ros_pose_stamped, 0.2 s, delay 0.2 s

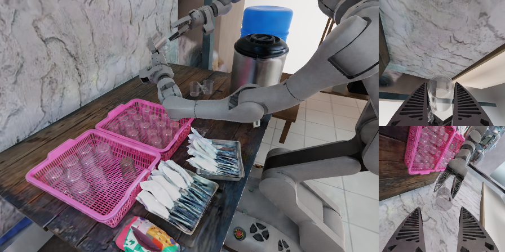R 700 -166 439, 50 81 -30, -46 54 70, 101. L 742 -50 397, 65 -70 31, 3 43 90, 69. Camera 150 787 681, 35 -72 -60, -90 -43 0
right_pose: {position: {x: 0.6999, y: -0.1659, z: 0.4389}, orientation: {x: -0.078, y: 0.802, z: 0.471, w: 0.359}}
right_gripper: {position: 0.1007}
left_pose: {position: {x: 0.7422, y: -0.0504, z: 0.3967}, orientation: {x: 0.505, y: 0.301, z: 0.170, w: 0.791}}
left_gripper: {position: 0.0692}

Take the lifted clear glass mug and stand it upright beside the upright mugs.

right_pose: {position: {x: 0.7058, y: -0.1512, z: 0.4496}, orientation: {x: -0.071, y: 0.785, z: 0.492, w: 0.370}}
right_gripper: {position: 0.1019}
left_pose: {position: {x: 0.7446, y: -0.0474, z: 0.4017}, orientation: {x: 0.494, y: 0.311, z: 0.172, w: 0.794}}
left_gripper: {position: 0.0624}
